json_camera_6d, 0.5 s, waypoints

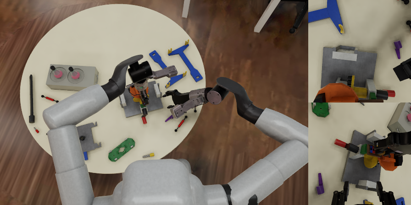R 65 -6 1072, -71 12 70, -40 -88 -26, 51. L -51 -28 1102, 2 33 94, 40 86 -31, 19. Camera 1176, -2 -33 -94
{"right": {"position": [0.065, -0.006, 1.072], "rotation": [-0.584, 0.458, -0.670, -0.396, -0.881, -0.257], "gripper": 0.051}, "left": {"position": [-0.051, -0.028, 1.102], "rotation": [0.914, -0.389, 0.115, 0.405, 0.859, -0.314], "gripper": 0.019}}

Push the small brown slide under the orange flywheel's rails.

{"right": {"position": [0.066, -0.006, 1.071], "rotation": [-0.583, 0.458, -0.671, -0.396, -0.881, -0.257], "gripper": 0.051}, "left": {"position": [-0.052, -0.029, 1.107], "rotation": [0.914, -0.389, 0.116, 0.405, 0.859, -0.313], "gripper": 0.000}}
